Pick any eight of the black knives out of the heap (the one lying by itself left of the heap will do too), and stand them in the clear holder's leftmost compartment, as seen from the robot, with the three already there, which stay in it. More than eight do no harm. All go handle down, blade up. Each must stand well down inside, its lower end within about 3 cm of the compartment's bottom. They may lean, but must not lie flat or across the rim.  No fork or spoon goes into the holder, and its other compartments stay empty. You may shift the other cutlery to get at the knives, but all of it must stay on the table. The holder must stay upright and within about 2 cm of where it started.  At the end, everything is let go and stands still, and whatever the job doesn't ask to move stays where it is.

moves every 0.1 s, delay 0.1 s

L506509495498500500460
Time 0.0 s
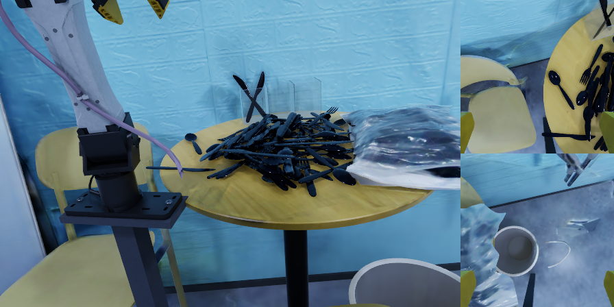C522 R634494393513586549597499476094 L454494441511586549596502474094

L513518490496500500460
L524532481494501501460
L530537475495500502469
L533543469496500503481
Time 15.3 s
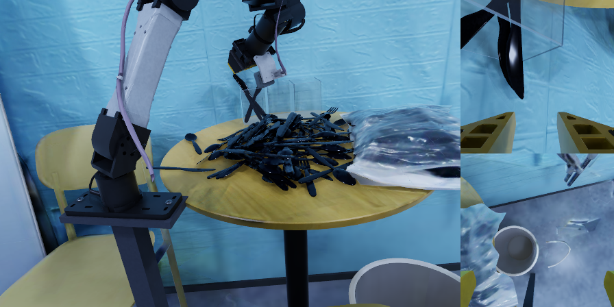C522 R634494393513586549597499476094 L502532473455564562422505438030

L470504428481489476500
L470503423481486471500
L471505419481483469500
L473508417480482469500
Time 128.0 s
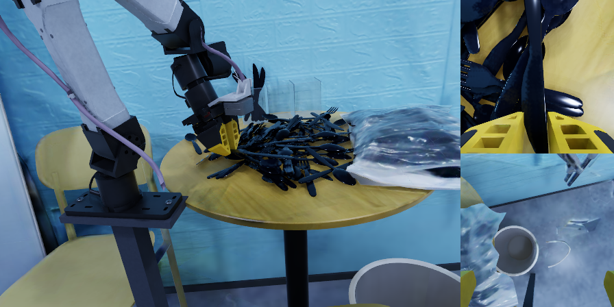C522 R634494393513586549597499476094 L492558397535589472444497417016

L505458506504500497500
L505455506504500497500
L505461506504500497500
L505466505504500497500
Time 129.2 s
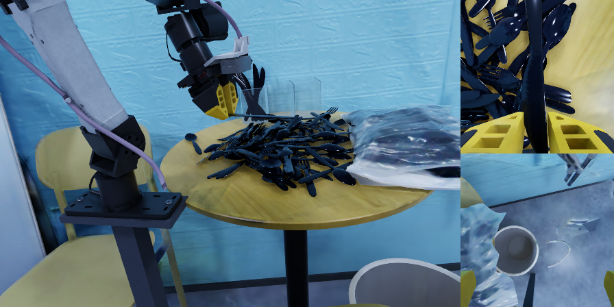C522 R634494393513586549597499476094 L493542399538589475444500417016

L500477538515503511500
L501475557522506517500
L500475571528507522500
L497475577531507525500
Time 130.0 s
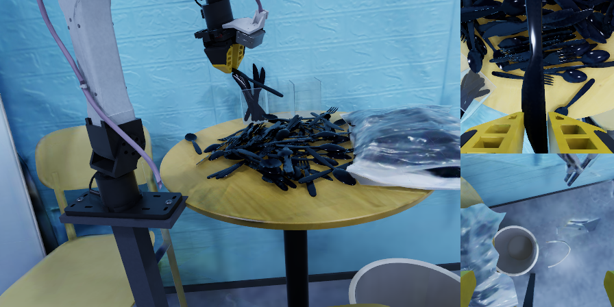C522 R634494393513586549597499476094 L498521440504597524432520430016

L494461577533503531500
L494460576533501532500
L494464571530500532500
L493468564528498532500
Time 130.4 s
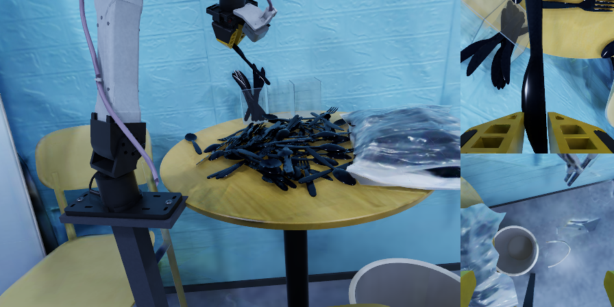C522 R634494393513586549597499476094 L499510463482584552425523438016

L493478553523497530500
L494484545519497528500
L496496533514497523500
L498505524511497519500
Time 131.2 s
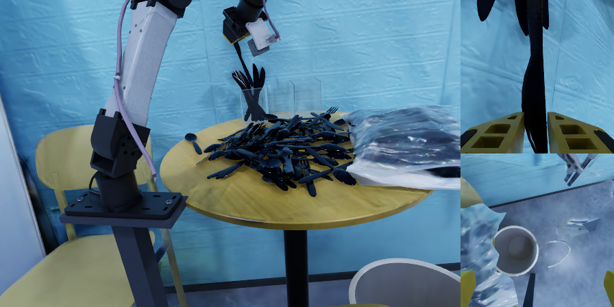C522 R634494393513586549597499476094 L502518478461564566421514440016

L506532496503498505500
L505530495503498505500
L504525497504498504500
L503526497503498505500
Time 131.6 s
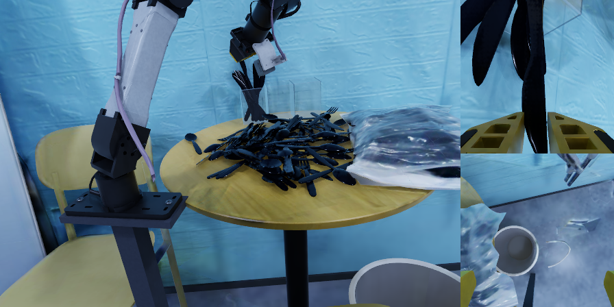C522 R634494393513586549597499476094 L504526477462564567421514441015

L501517498503498505500
L500511499503498505500
L499508499502498505500
L498507499502498505500
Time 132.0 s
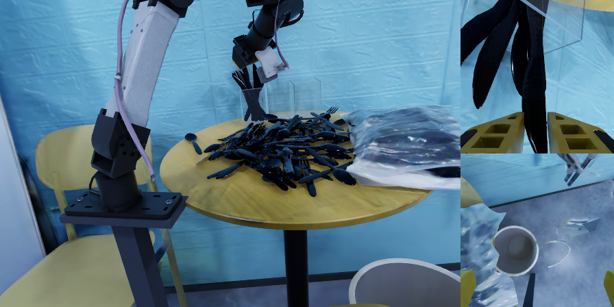C522 R634494393513586549597499476094 L505529477462564567421515440015

L499507499502498505500
L499507499502498506500
L499508499502499506500
L499507499502499506500
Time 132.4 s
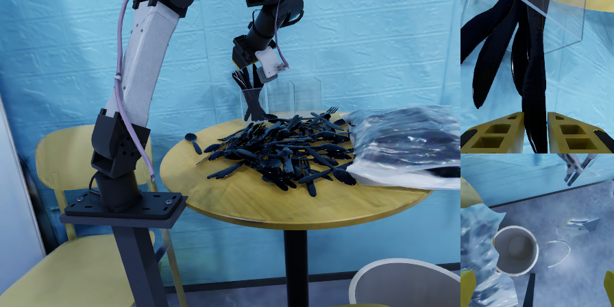C522 R634494393513586549597499476094 L504529477461564567421515440015

L498507499502499506500
L499507500502499505500
L499506499502499505500
L499506499502499505500
L498506499502499505500
L499506499502499505500
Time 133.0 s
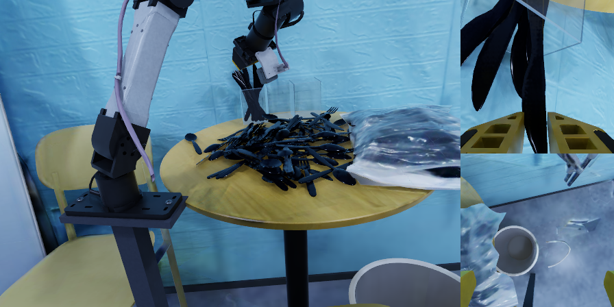C522 R634494393513586549597499476094 L504529477461564567421515440015

L499505499502499505500
L499504500502499505500
L499504500502499505500
L499504500502499505500
L499504500502499505500
L499504500502499505500
L499505500502499505500
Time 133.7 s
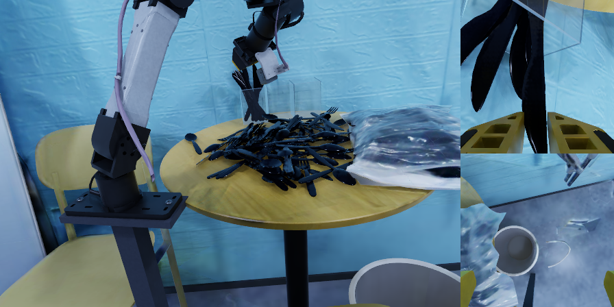C522 R634494393513586549597499476094 L504529477460563567421514440015

L499505500501499504500
L498503500
L498502500
L498502500
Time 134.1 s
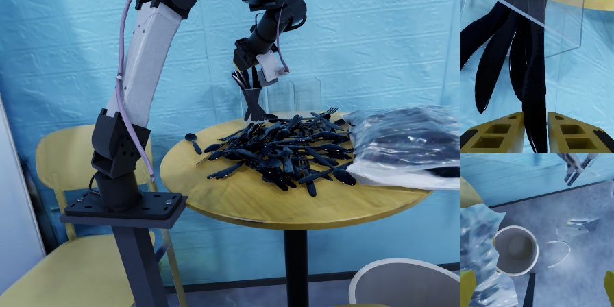C522 R634494393513586549597499476094 L505530477459561568421513440015

L498502500
L498502500
L498502500
L498502500
L498502500
L498502500
L498502500
hold
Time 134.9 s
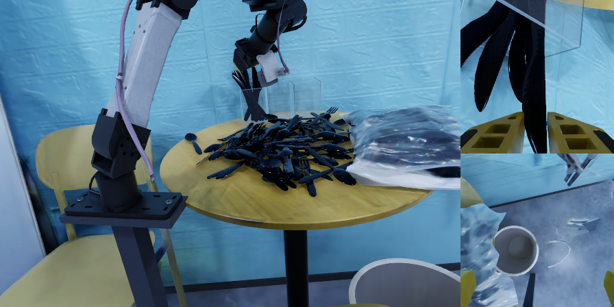C522 R634494393513586549597499476094 L505530477458561568421513440015

hold
hold
L499501500500500500516
L499501500500500500516
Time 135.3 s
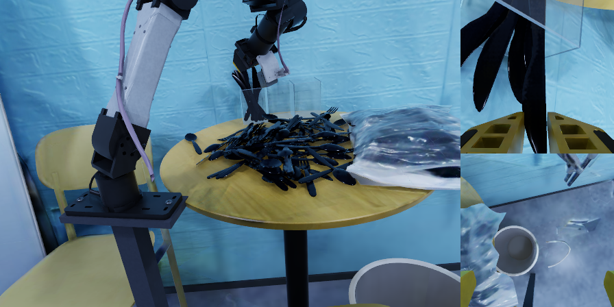C522 R634494393513586549597499476094 L504530477458560568421512440022

L499500499500500500508
hold
hold
hold
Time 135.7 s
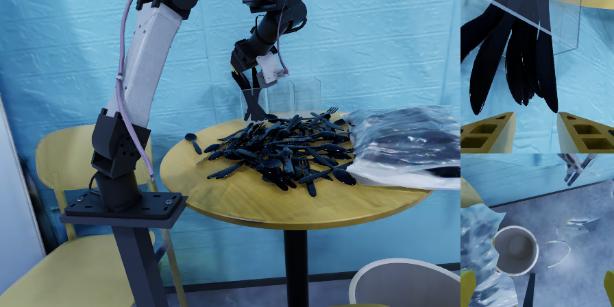C522 R634494393513586549597499476094 L504531477457560567421511440030

L505492495
L509484491
L522472482502500496500
L536462478506500492500
L541462474508500489500
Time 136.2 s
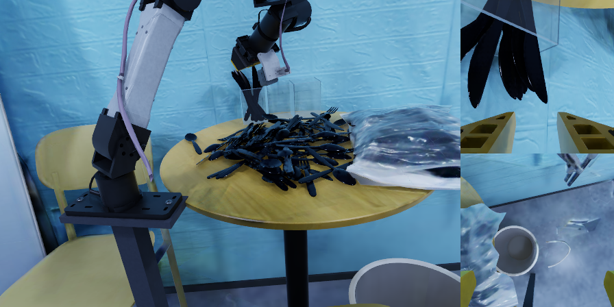C522 R634494393513586549597499476094 L509524469457561566420508441030

L540468473509499488500
L532476477507498489500
L526480481507497490500
L519485487506497491500
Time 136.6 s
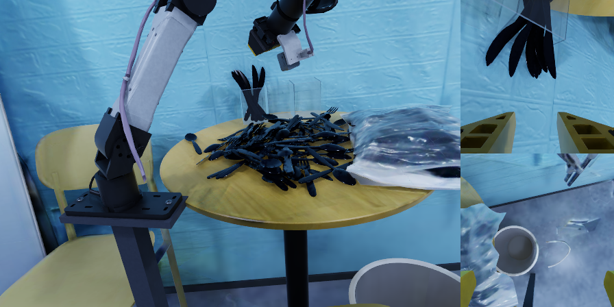C522 R634494393513586549597499476094 L519518460460561569420514441030

L514487491505497492500
L509490496504498493500
L506492500504499494500
L505493501503499496500
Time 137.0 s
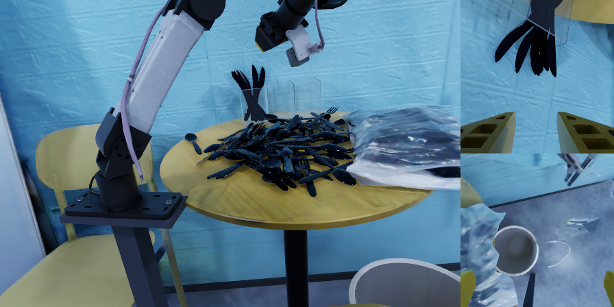C522 R634494393513586549597499476094 L520517458461560569422518440030

L504493500502500497500
L504493500502500497500
L504493500502500497500
L504493500502500497500
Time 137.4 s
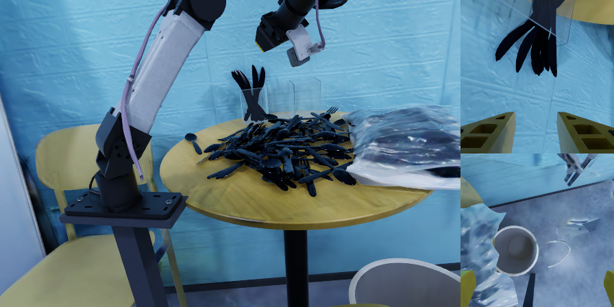C522 R634494393513586549597499476094 L520517458461560570422519440030

L504493500502501497500
L504493500502501497500
L503493500
L503494500
L503494500
L503494499
L503494499
L503494499
L503494499
L503493499
L503494499
L503494500
L503494500
L503494500
L503494500
L503494500
L503494500
L502494499
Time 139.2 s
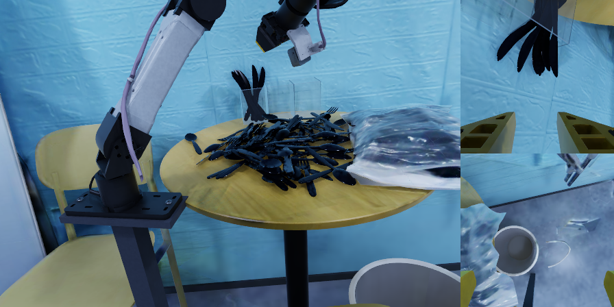C522 R634494393513586549597499476094 L521517458461560570423520440030

done
